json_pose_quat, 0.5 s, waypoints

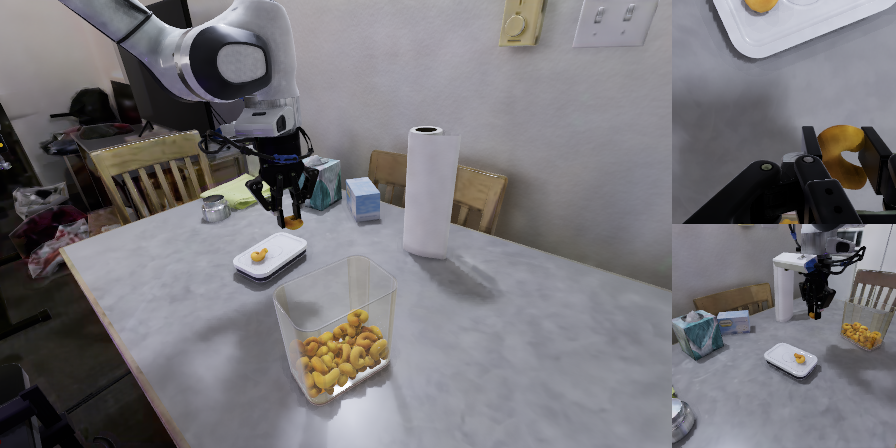R 629 32 154, -1 -3 -100, 96 -26 0, 30. Camera 289 -425 440, 63 61 -48, 68 -73 -5
{"arm": {"position": [0.629, 0.032, 0.154], "rotation": [0.008, 0.795, 0.607, -0.014], "gripper": 0.030}}

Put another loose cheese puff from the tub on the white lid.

{"arm": {"position": [0.676, 0.105, 0.100], "rotation": [-0.016, 0.790, 0.612, 0.028]}}
